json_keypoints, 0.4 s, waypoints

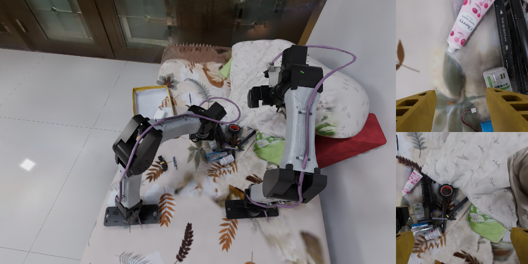R 283 -275 317, 48 -1 -88, -1 -100 0, 94. L 313 -54 76, 40 -1 -92, -7 -100 -2, 49. Camera -179 -8 868, 54 -3 -84, -5 -100 0
{"right": {"points": [226.1, -274.7, 423.0, 283.8, -218.1, 317.4, 282.5, -332.5, 317.4]}, "left": {"points": [264.6, -53.2, 185.5, 310.5, -88.6, 74.9, 315.5, -19.5, 76.6]}}

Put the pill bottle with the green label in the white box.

{"right": {"points": [226.0, -274.7, 423.0, 283.7, -218.1, 317.4, 282.5, -332.5, 317.4]}, "left": {"points": [221.9, -114.5, 171.8, 294.4, -137.7, 73.0, 284.5, -70.0, 73.5]}}
